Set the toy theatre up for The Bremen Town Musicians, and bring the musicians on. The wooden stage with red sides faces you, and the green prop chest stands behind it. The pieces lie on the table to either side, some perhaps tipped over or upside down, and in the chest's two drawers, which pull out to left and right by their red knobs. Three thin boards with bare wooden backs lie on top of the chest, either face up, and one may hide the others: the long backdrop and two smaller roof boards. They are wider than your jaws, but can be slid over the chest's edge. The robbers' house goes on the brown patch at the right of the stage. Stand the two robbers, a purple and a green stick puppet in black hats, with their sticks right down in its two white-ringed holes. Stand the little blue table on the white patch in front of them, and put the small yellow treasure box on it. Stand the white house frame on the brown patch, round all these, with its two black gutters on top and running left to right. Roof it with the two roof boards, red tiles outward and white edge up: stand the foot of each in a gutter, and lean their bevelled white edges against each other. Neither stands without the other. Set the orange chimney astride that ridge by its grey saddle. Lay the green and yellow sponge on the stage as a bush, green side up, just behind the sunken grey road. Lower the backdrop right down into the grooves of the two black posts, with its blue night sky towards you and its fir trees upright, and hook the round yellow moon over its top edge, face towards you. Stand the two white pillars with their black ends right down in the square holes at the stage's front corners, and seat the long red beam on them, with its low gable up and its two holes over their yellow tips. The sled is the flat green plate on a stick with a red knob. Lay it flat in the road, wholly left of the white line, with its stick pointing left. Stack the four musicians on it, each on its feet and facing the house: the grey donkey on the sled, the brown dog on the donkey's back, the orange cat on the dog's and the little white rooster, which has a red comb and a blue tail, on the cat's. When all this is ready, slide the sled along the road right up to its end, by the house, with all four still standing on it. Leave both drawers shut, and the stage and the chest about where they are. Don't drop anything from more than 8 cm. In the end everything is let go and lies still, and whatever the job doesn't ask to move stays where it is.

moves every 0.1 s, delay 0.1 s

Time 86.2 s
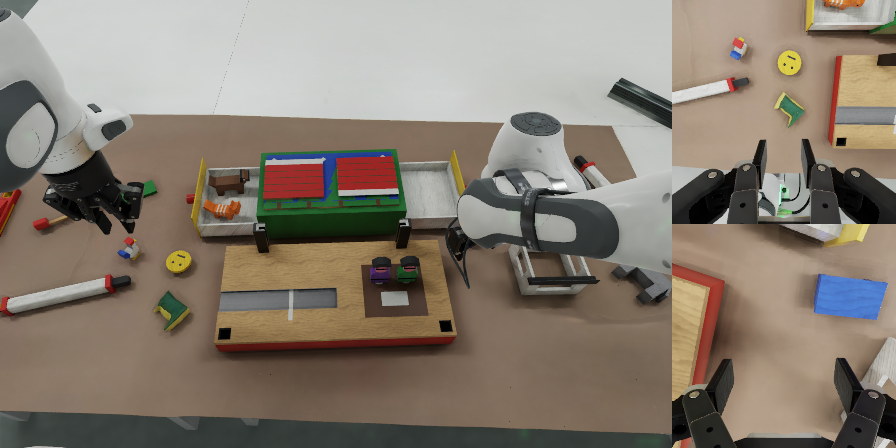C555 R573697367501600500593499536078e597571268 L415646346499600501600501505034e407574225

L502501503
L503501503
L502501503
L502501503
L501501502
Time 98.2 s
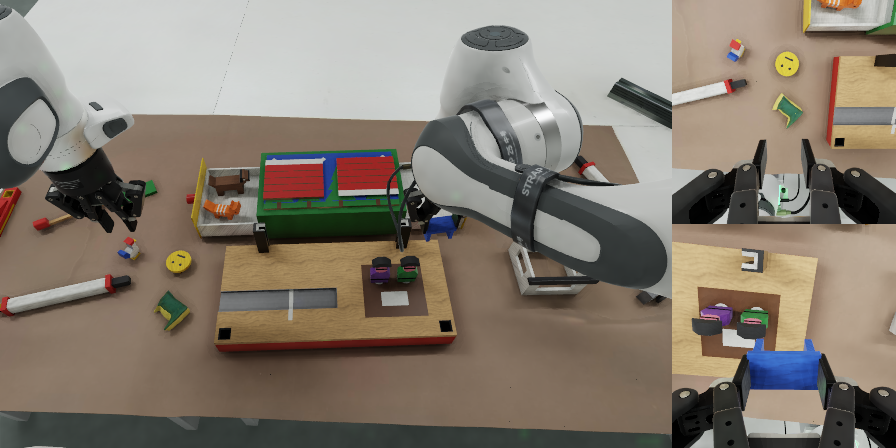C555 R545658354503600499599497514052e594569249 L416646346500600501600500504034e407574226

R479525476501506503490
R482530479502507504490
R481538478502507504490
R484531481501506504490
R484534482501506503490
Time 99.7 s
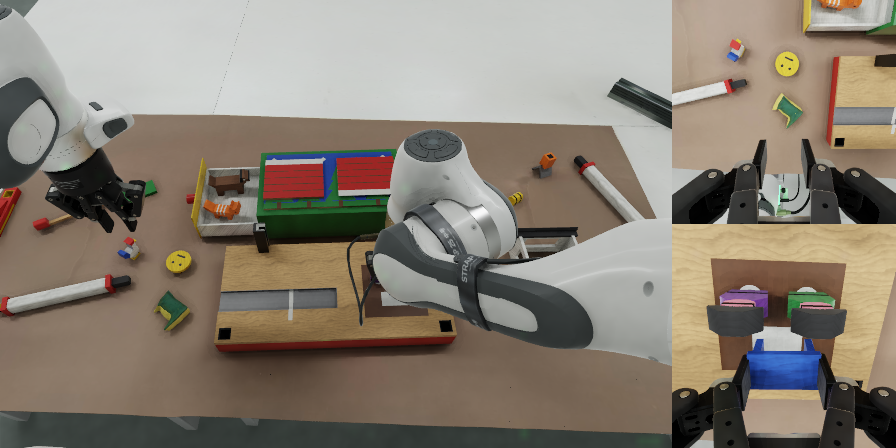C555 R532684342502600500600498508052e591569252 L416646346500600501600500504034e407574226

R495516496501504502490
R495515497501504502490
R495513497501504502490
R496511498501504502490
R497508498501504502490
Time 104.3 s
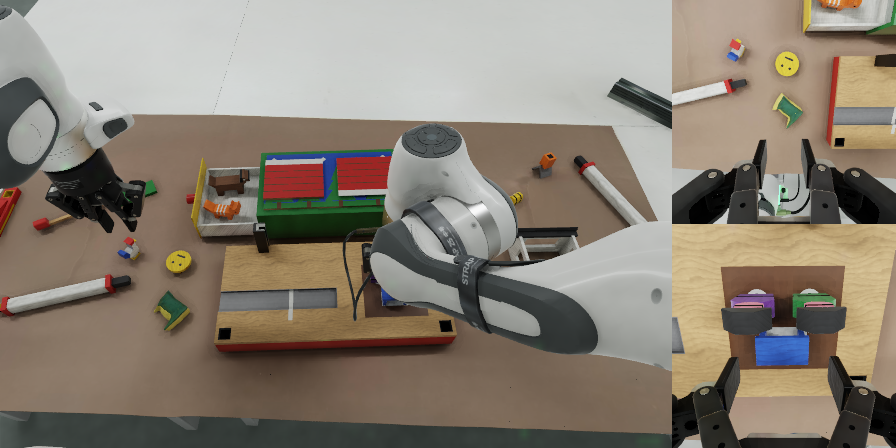C555 R531679343502600502600498504070e591569250 L415646346500600500600500504034e407574226

R524477516497495502500
R524479517497495502500
R524479518497494501500
R527476522497493501500
R521480517498494501500
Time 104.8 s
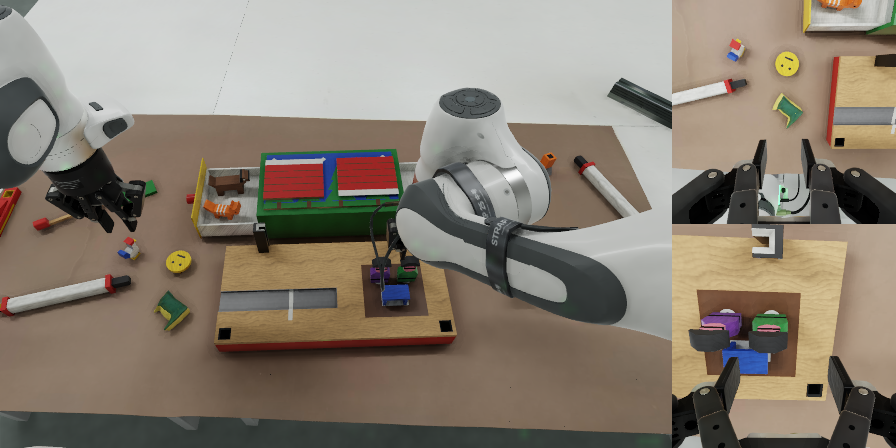C555 R541672351501600502600499508070e593569249 L415646346500600500600500504034e407574226

R524482520498493501500
R526485523498493500500
R530485527497492500500
R524488522497493500500
R525491525497493500500
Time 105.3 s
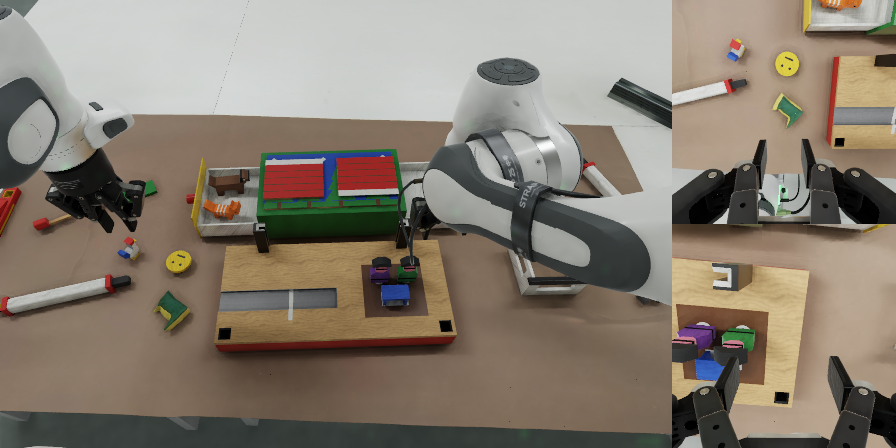C555 R551667360500600503599500514070e594569251 L415646346500600500600500504034e407574226

R527493527497492499500
R532493531498492499500
R524494524497493499500
R526494525497493499500
R527495527497492499500
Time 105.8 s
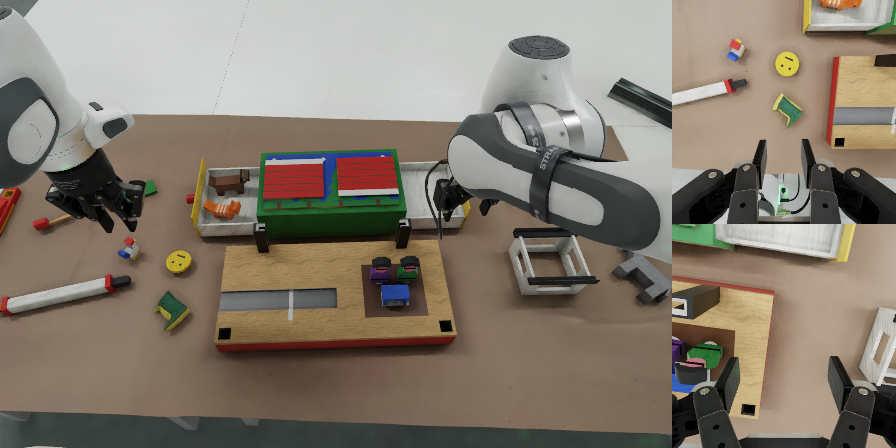C555 R562666369499600502598500519070e595569257 L415646346500600500600500504034e407574226

R532494531498492499500
R525495524498493499500
R527495525498493499500
R528495526497492499500
R532494530497492499500
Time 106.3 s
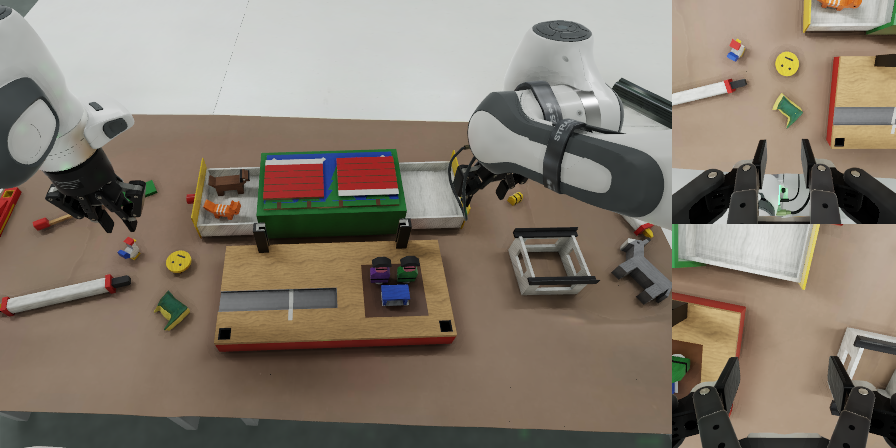C555 R572666378500600502597500525070e597570264 L415646346500600500600500504034e407574226

R525494524497493500500
R527498526497493500500
R528501528498492499500
R532503531498491499500
R534509533498491499500
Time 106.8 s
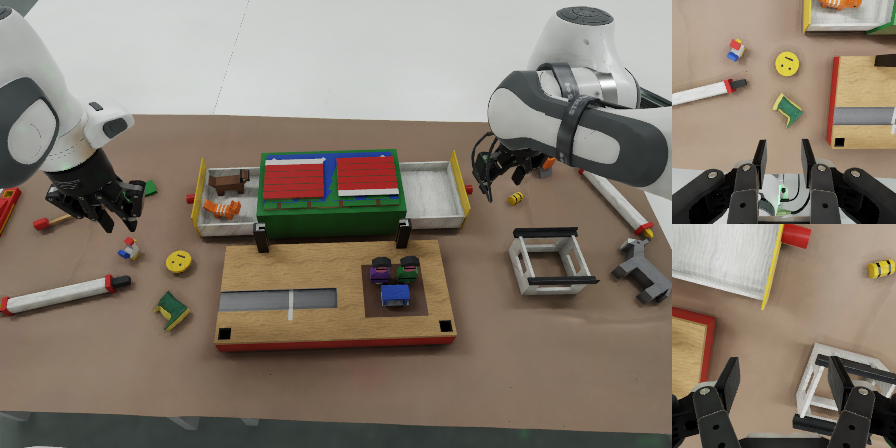C555 R582667387500600502595500531070e599572271 L415646346500600500600500504034e407574226

R534514534498491500500
R533518534498491500500
R530523534498491499500
R529527533499491499500
R527529532499491499500
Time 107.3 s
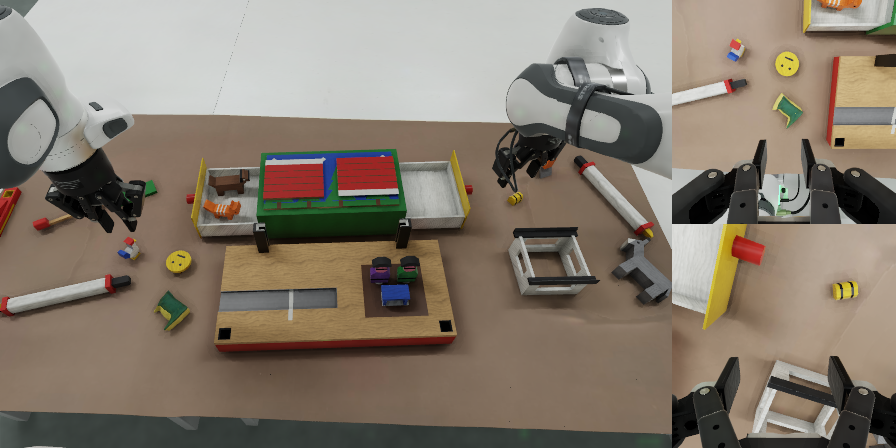C555 R595674397500600500592500538070e602576282 L415646346500600501600500504034e407574226

R519520524500493499500
R519519524500493499500
R520520524500492499500
R522521525500492499500
R519518522500493499500
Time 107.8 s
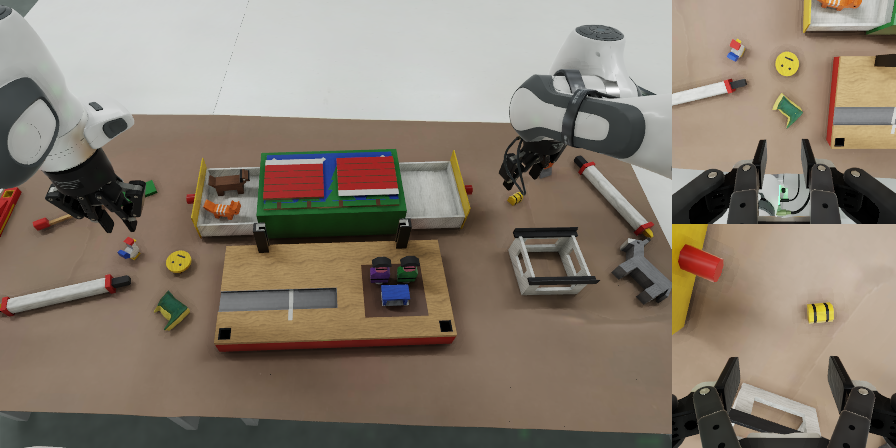C555 R602685405500600500590500544070e604581291 L415646346500600501600500504034e407574226

R516519519500494499500
R511517515500495499500
R508515512500495499500
R507512510500496499500
R507509509500496499500
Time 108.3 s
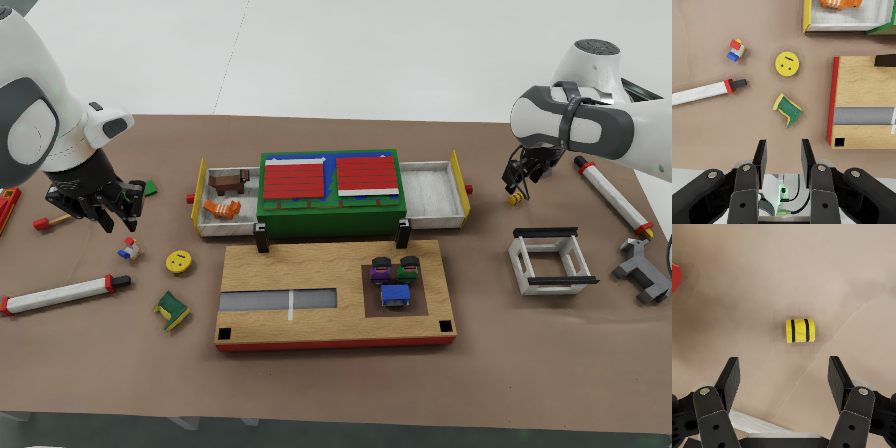C555 R607694409499600500588500547070e606586297 L415646346500600501600500504034e407574226

R507507508500496499500
R507505508500496499500
R507505508500496499500
R507505508500496499500
R507504508500496499500
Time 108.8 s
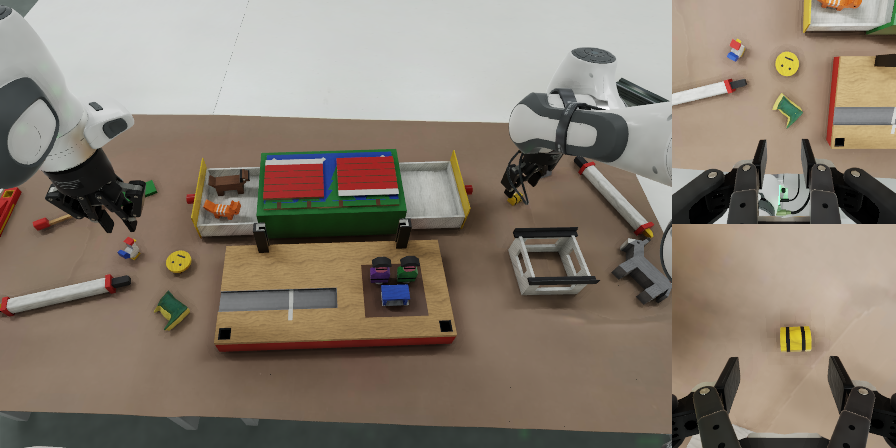C555 R608698410499600500588501548070e607587299 L415646346500600501600500504034e407574226

R506502507500496499500
R505499507500497499500
R504497506500497499500
R504496506500497499500
R504496505500497499500
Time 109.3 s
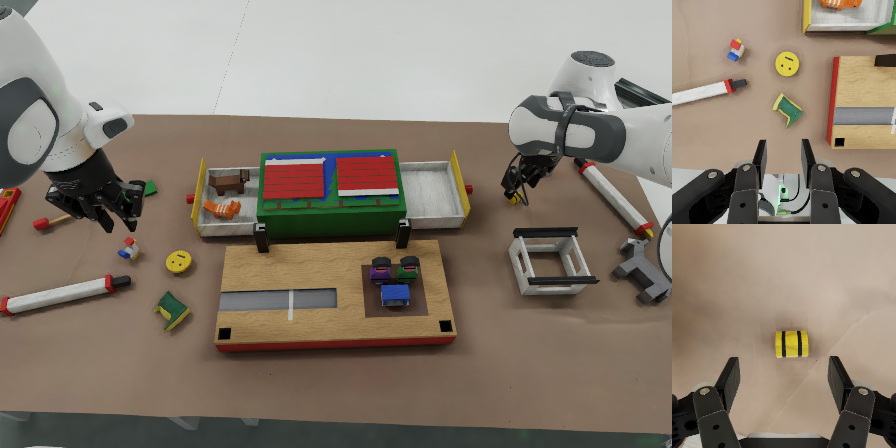C555 R608700411499600500588501548070e607588300 L415646346500600501600500504034e407574226

R504496505500497499500
R503497504
R502498502
hold
hold
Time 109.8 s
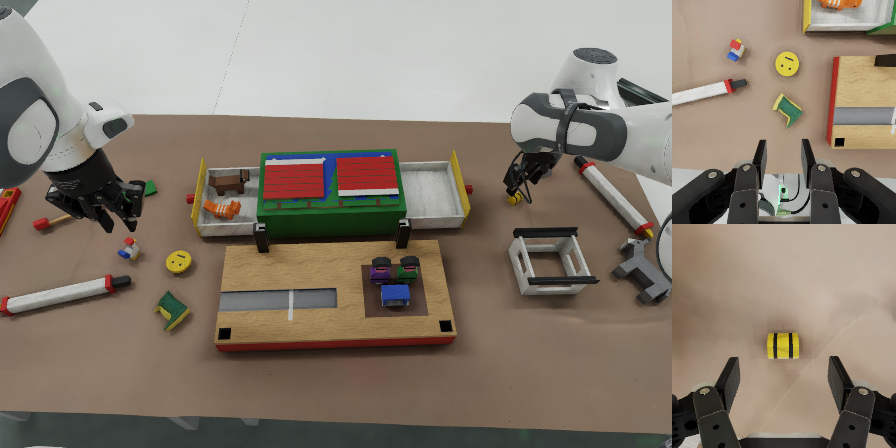C555 R610699413500600501586500550070e607589301 L415646346500600501600500504034e407574226

R499500498
R499500498
hold
hold
hold
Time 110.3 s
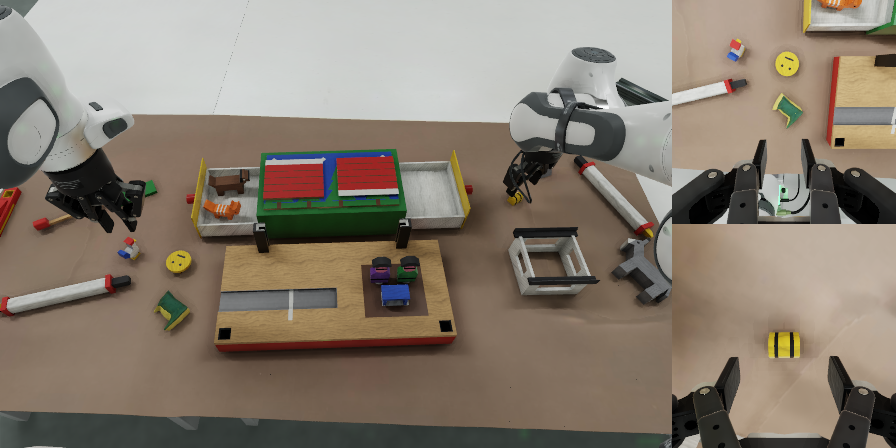C555 R610699412500600500586500551070e607589301 L415646346500600501600500504034e407574226

hold
hold
R500506499500500500484
R499512499500500500484
R499516500500499500485
R499515500
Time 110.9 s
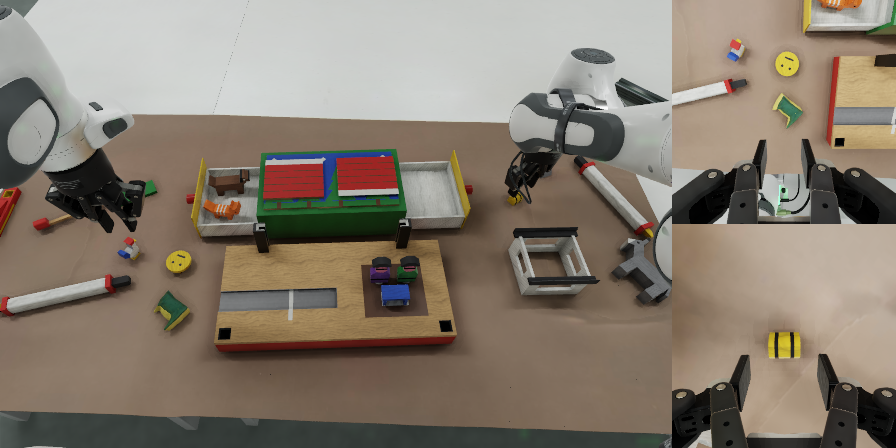C555 R610700412500600499586500551054e607589302 L415646346500600501600500504034e407574226

R500514501
R500512503
R500512503
R500512503
R500512502
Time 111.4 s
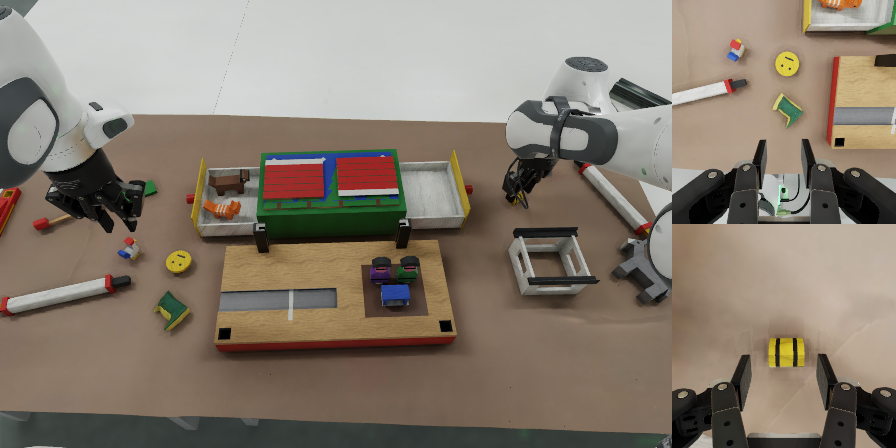C555 R609704412500600498586501551053e607591303 L415646346500600501600500504034e407574226

R500512502
R500509502
R500506501
R500503501
R500502501
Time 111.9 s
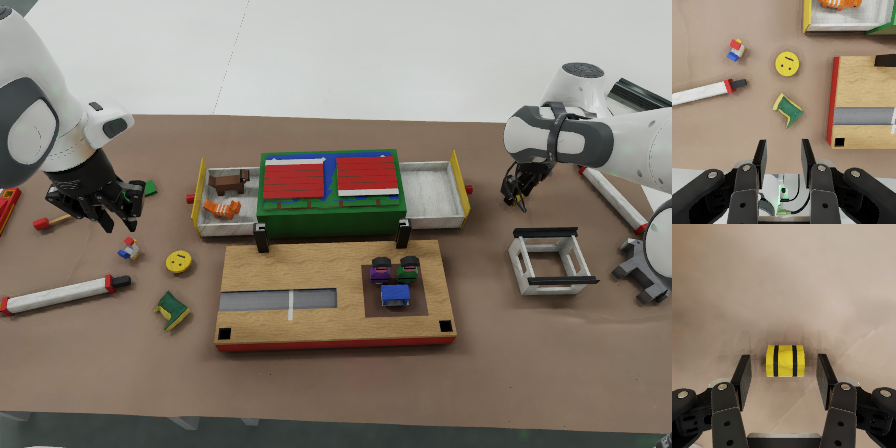C555 R610707412500600498586501551053e608592304 L415646346500600501600500504034e407574226

R500502501
R500502501
R500502500
R500502499
R500501498
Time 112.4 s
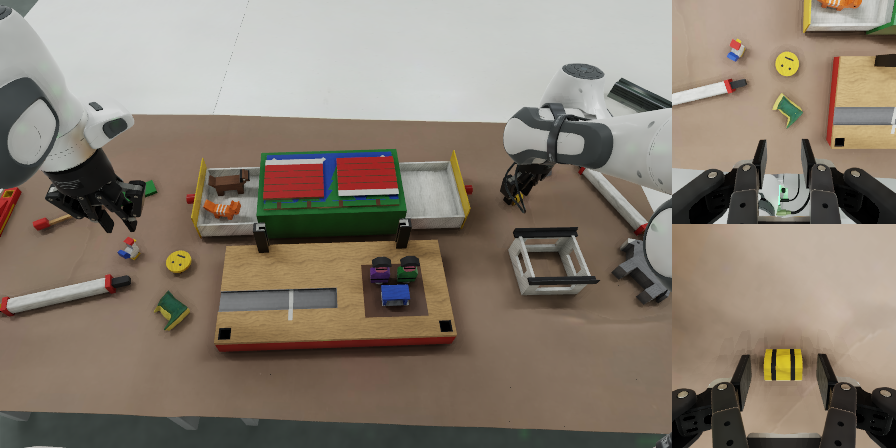C555 R610707413500600500586500551053e608592304 L415646346500600501600500504034e407574226

hold
R500498498
R500498499
R500498499
R500498499500500500460
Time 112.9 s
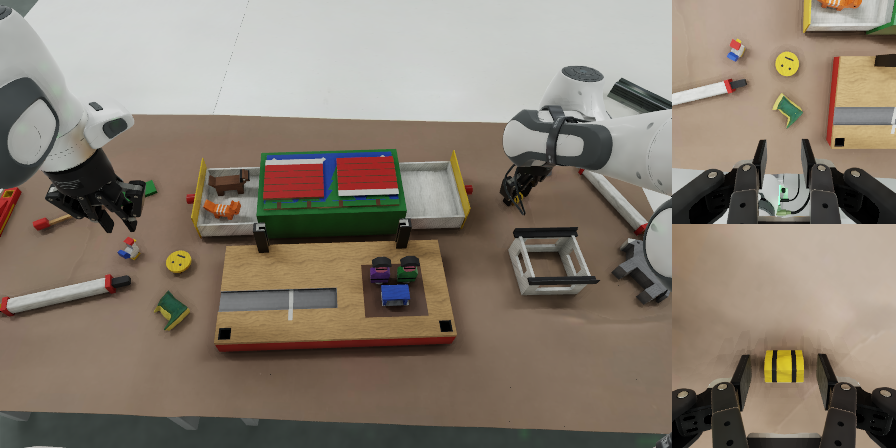C555 R609708412500600500586500552053e608592304 L415646346500600501600500504034e407574226

R500498499500500500460
R500498499500500500460
R500498499500500500463
R500498499500500500472
R500499498500500500472
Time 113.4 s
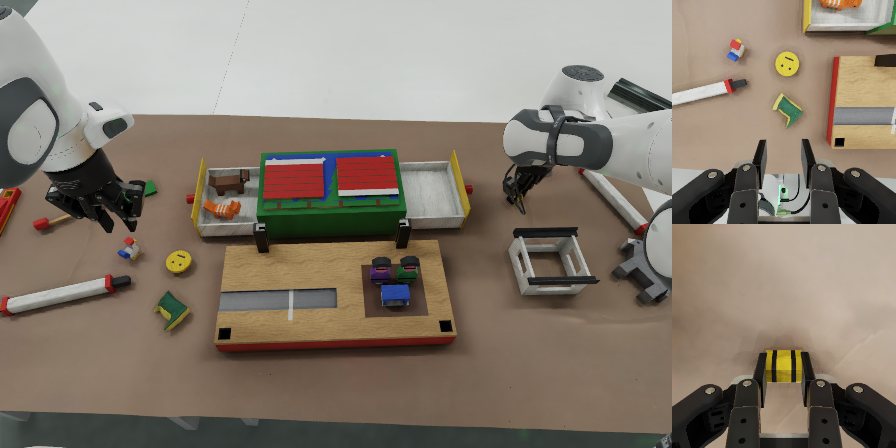C555 R610708413500600500586500552028e608592304 L415646346500600501600500504034e407574226

R500499498500500500472
hold
hold
hold
hold
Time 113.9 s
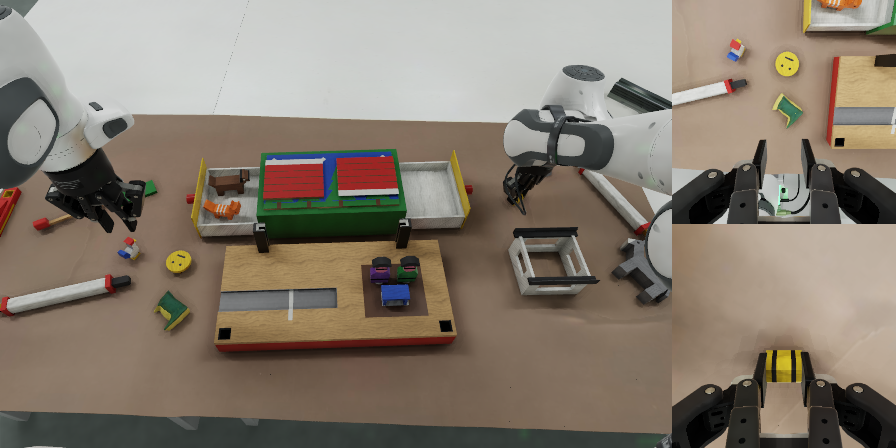C555 R609707412500600500586500552028e607591303 L415646346500600501600500504034e407574226

R500485501
R500469501
R500447501500502500490
R500431499499503500490
R497421498499505501490
R494419497499506501490
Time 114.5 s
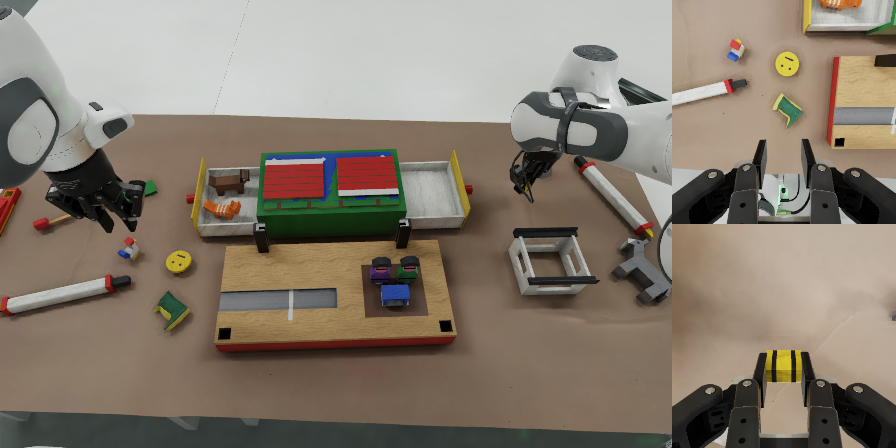C555 R610694412501600501586498552028e607587299 L415646346500600501600500504034e407574226

R481429487498509502490
R468439478498510502490
R457461471498511503490
R453478467498510503490
R453491462498510504490
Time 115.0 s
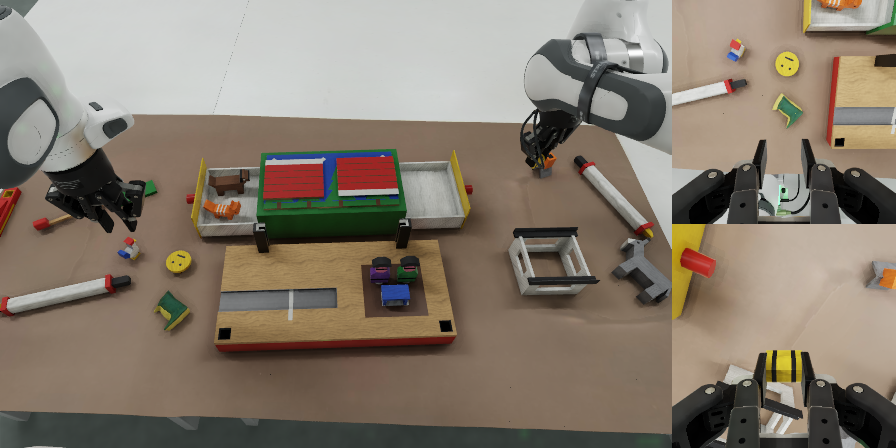C555 R605669407503600502589496546028e604580288 L415646346500600501600500504034e407574226

R466499469498508504490
R467501469499508504490
R466501470500509504490
R460501467500509504490
R466500474500508504490
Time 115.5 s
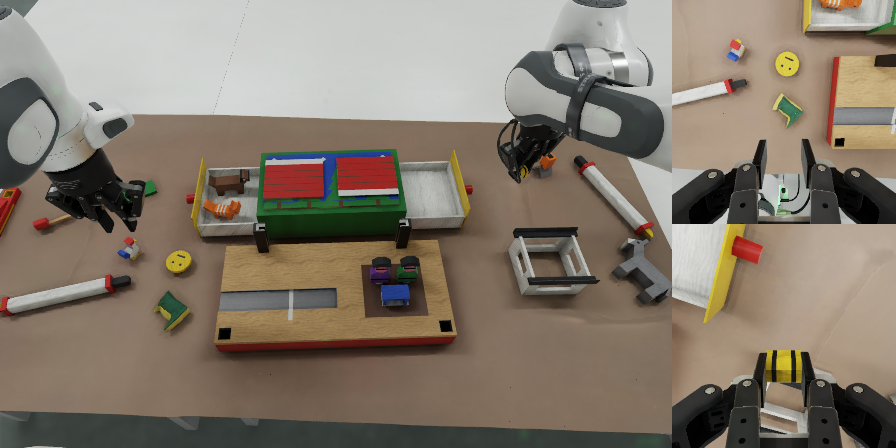C555 R593668396503600500592497540028e601575280 L415646346500600501600500504034e407574226

R464499472500508504490
R463498471500508504490
R459499467500509504490
R466499474500508504490
R465498473501508504490
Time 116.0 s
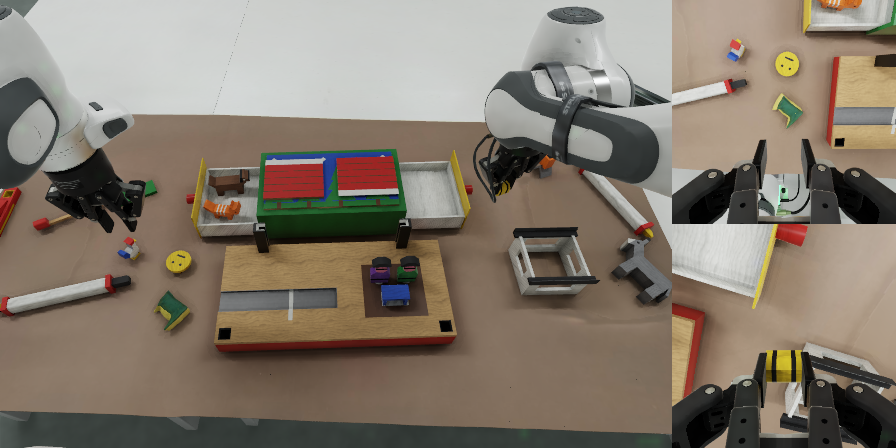C555 R582668386503600499594497535028e598572272 L415646346500600501600500504034e407574226

R464498471501508504490
R460499468501509504490
R466498474500508503490
R465498472500508503490
R463497471500508504490
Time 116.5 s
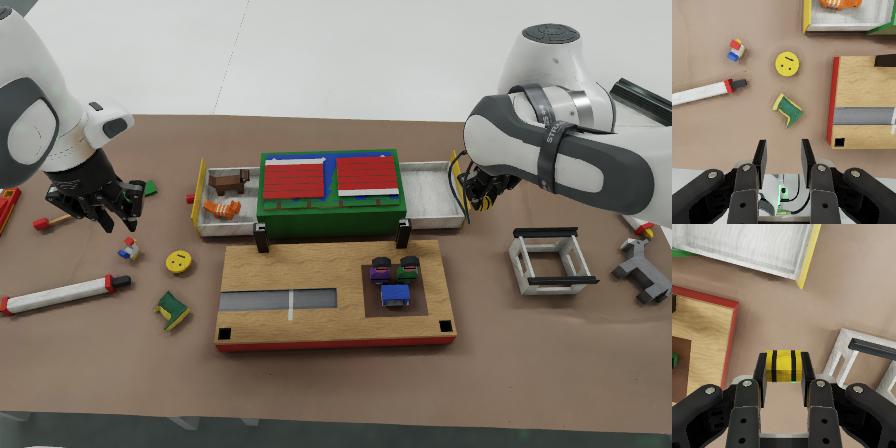C555 R571668377503600500595497530028e596570264 L415646346500600501600500504034e407574226

R459498468500509504490
R466498474500508504490
R465497473500508503490
R464497471500508503490
R459497468500509504490
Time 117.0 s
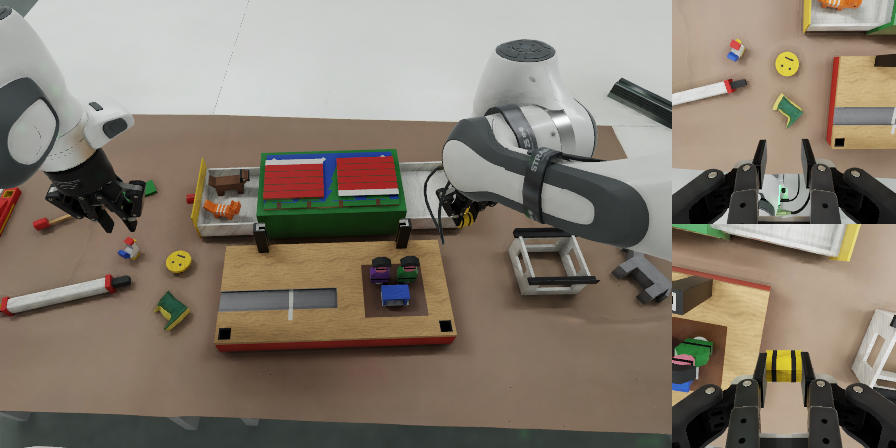C555 R561668367503600500597497524028e595569258 L415646346500600501600500504034e407574226

R466497474500508504490
R465497472500508504490
R464497471500508504490
R459497467500509504490
R466497474500508503490
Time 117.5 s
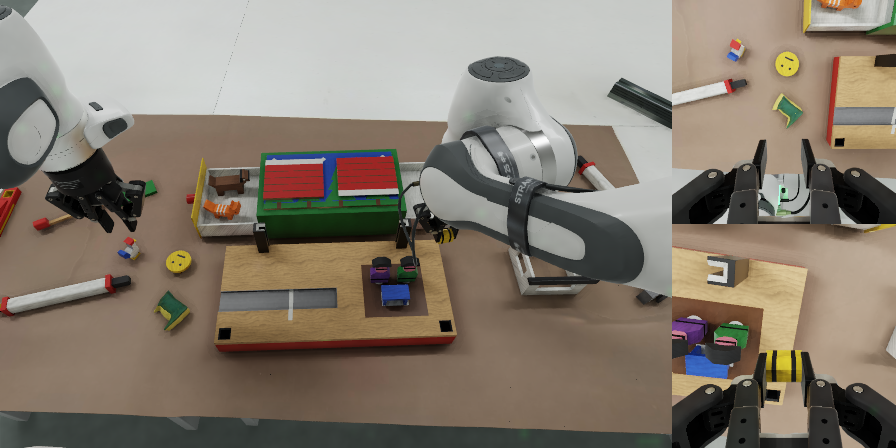C555 R550669358503600500598497518028e594569252 L415646346500600501600500504034e407574226

R465498472500508503490
R464499471500508503490
R459501467500509504490
R466500474500508504490
R470510477500507504490
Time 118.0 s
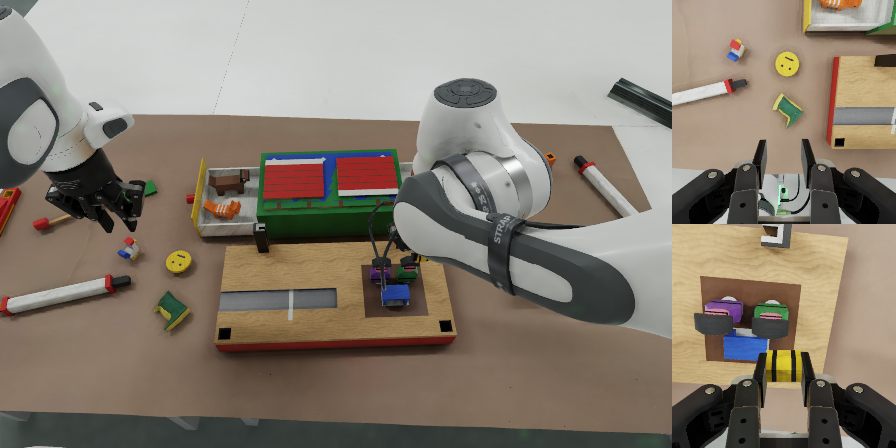C555 R539669348503600500599497513028e593569248 L415646346500600501600500504034e407574226

R475518481500507503490
R477523483499508503490
R479521485499507503490
R481519490498506504490
R484517495498505504490
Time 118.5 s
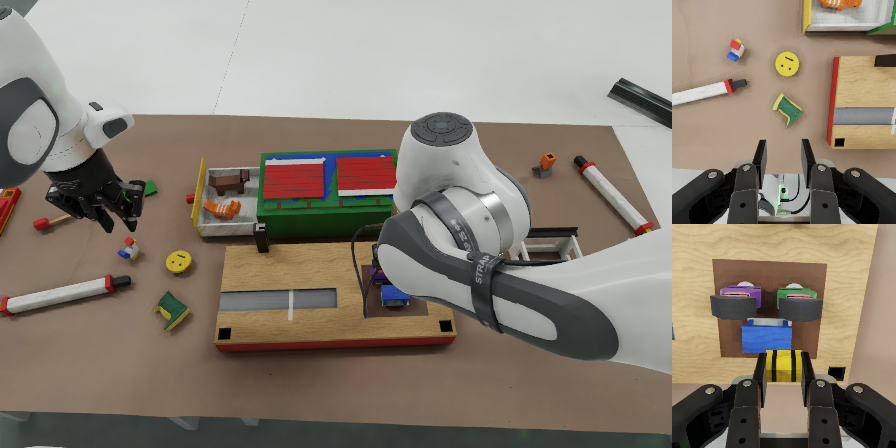C555 R534676342504600502600496508028e592569246 L415646346500600501600500504034e407574226

R485516498498505504490
R485515499498504504490
R484514499497504504490
R484513499497504504490
R484512499497504503490
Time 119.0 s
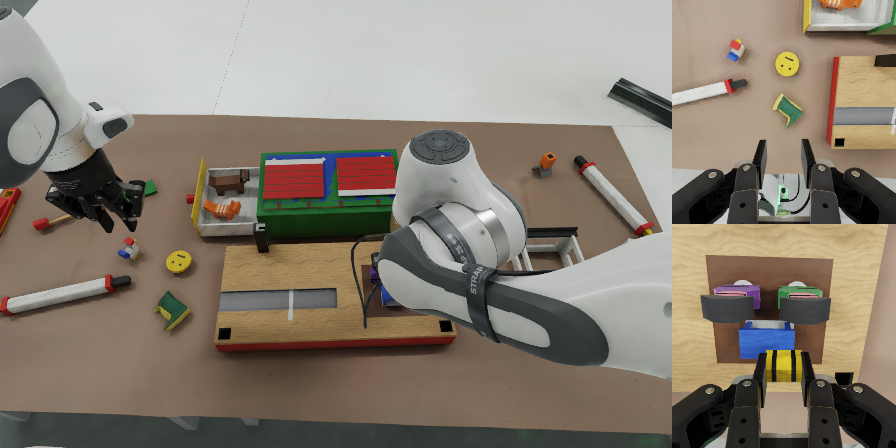C555 R534681341503600502600497507028e592569247 L415646346500600501600500504034e407574226

R484512500498504503490
R484510500498504503490
R485507500498504503490
R486504500498503503490
R486502501498503503490
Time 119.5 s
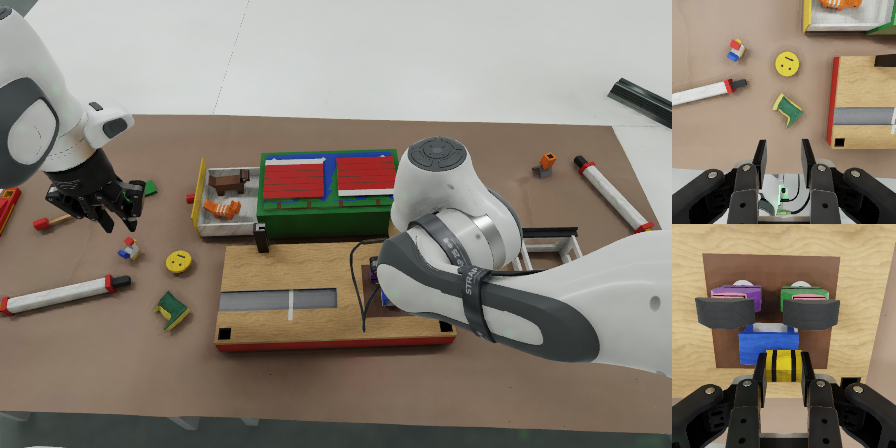C555 R533684341503600502600497507028e592569249 L415646346500600501600500504034e407574226

R486502501498503503490
R486502501498503503490
R487502500498503503490
R489501501498502502490
R492499502
R495498502
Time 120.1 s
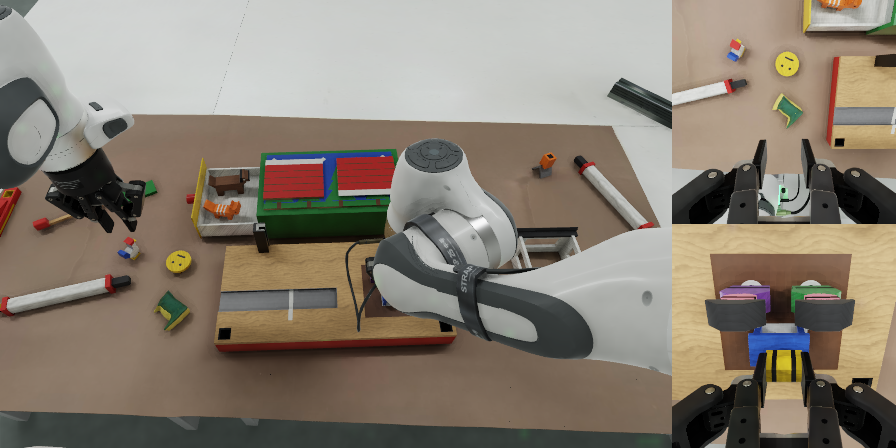C555 R531685340501600501600499504028e591569251 L415646346500600501600500504034e407574226

R498498501
hold
R502499498
R503499498
R503499498
R503499499
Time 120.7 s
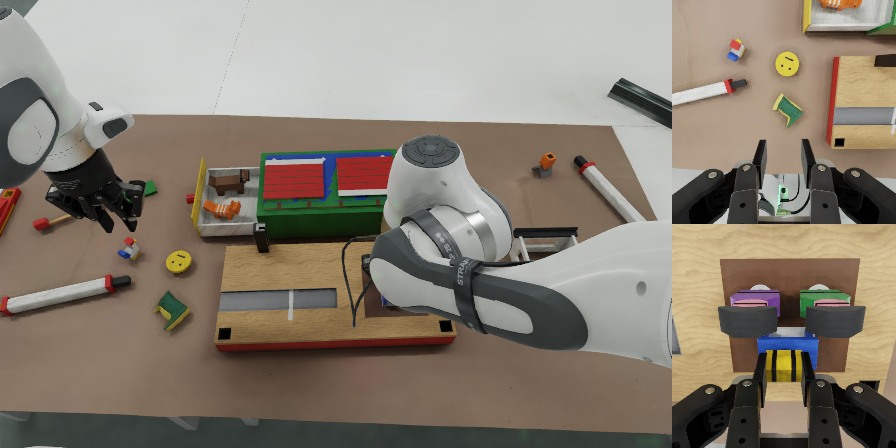C555 R529685341500600500600500504028e591569252 L415646346500600501600500504034e407574226

R502498499
R502498500
R502498500
R502499500
R502499500
R502501500
R502503500
R502506500
R502509500
R502511500
R502511500
R502510500
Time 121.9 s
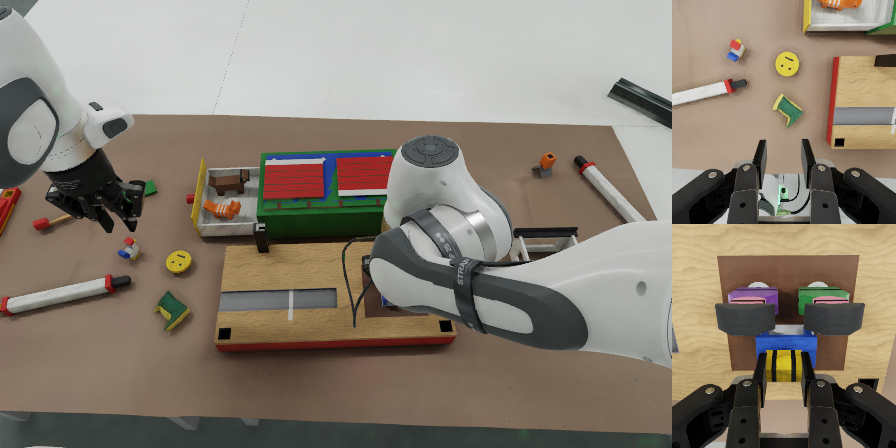C555 R530685341500600499600500504028e591569252 L415646346500600501600500504034e407574226

R501509501
R501509502
R500508502
R500508502
R500508502
R500506502
R500503501
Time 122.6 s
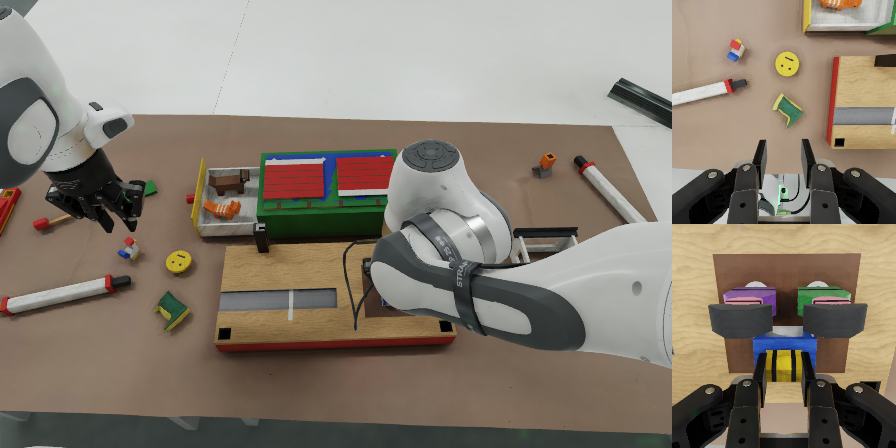C555 R530687340500600499600500504028e591569253 L415646346500600501600500504034e407574226

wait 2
R501498501
R502499501
R502499501
R502499501
R502498501
R501498501
hold
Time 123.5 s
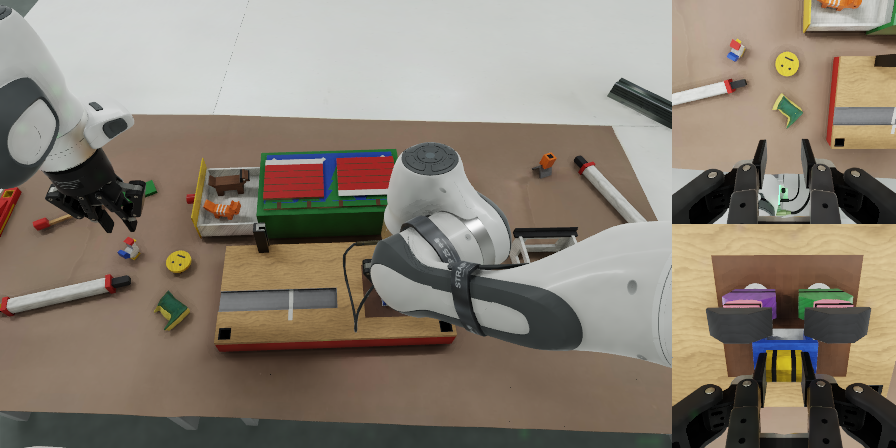C555 R530688341500600500600500504028e591569253 L415646346500600501600500504034e407574226

hold
hold
R500498500501500500518
R500498500501500500518
R500499500501500500518
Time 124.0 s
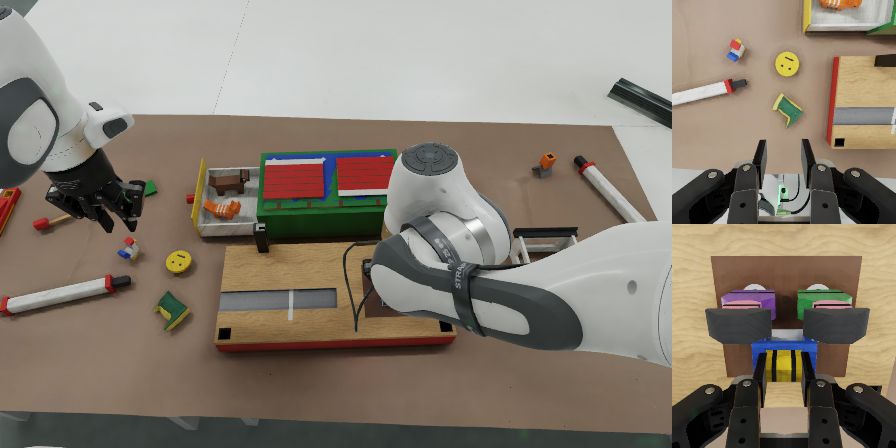C555 R530688341500600500600500504031e591569253 L415646346500600501600500504034e407574226

R500499500500500500512
R501499499
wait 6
R501494499
R501488499
R501475499
R500463499
